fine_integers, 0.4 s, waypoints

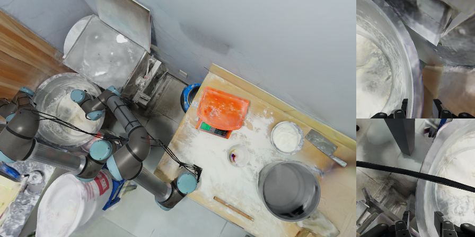R 244 469 11, 0 1 -100, -45 90 1, 42. L 7 954 -40, -8 6 -100, -44 89 9, 42. Camera 232 -125 1458, 8 3 -100, 35 -94 0
24429,46878,1083,7182,-30580,-94,4239,670,95425,-4011,7031,-29918,-1135,4167

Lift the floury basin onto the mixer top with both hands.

24360,47669,-4065,7157,-30568,-31,4212,675,95419,-4029,7028,-29916,-1135,4196
